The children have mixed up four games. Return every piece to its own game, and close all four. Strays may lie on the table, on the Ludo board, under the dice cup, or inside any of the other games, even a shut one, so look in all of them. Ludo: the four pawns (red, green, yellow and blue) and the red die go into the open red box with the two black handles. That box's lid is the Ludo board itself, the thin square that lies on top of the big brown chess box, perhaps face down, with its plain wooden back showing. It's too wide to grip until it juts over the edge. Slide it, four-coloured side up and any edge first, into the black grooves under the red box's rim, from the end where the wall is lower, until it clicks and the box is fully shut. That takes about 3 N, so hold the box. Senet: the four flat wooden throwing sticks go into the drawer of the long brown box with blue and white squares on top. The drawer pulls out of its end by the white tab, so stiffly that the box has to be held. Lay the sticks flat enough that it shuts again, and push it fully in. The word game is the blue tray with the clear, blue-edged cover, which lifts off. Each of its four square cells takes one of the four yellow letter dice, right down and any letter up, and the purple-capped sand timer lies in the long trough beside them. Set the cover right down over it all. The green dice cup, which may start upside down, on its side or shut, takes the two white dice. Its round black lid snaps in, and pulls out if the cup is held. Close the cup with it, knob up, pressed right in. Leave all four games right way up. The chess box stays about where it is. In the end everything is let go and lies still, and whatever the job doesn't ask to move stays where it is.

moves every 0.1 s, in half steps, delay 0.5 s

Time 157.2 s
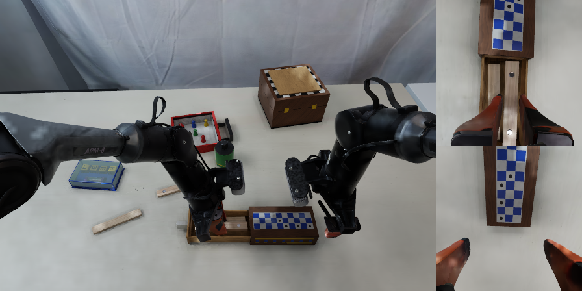C547 R550630322503600499499501600091 L498643321536592483501481402023

hold
hold
hold
hold
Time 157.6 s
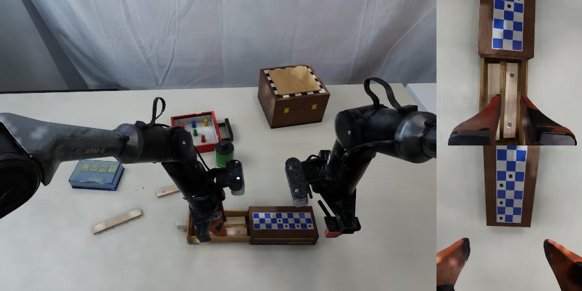C547 R550630322503600499499501600091 L498643321536592483501481402023

L500462500
L500428500
L482426522501492507500
L461440543502486517500
L453464547502484520500
L443488556504482524500
L437502562503480527500
L433512569503478527500
L430520572503476530500
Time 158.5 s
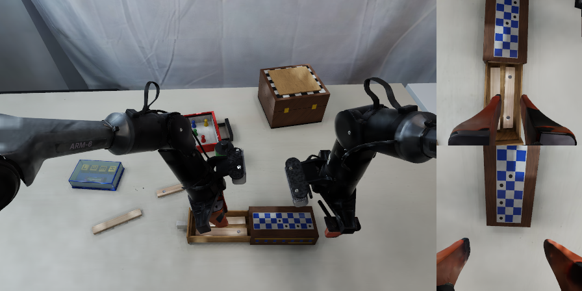C547 R550630322503600499499501600091 L498633323536592485502483401023

L430520569505476528500
L437518562505478526500
L449514548504482521500
L458512540502486517511
